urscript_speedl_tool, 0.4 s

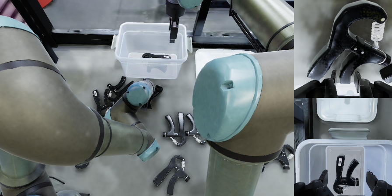R 96 562 612, 0 100 0, -7 0 -100, 73. L -8 744 471, 10 79 61, -99 0 17, 35. Camera 765, -2 88 48, 100 2 0

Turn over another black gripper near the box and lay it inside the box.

speedl(in_tool([0.000, 0.000, 0.000, 0.00, 0.00, 0.00]), a=5) # right
rq_move(43) # right
speedl(in_tool([0.001, 0.001, 0.001, -0.01, 0.00, 0.01]), a=5) # left
rq_move(163) # left
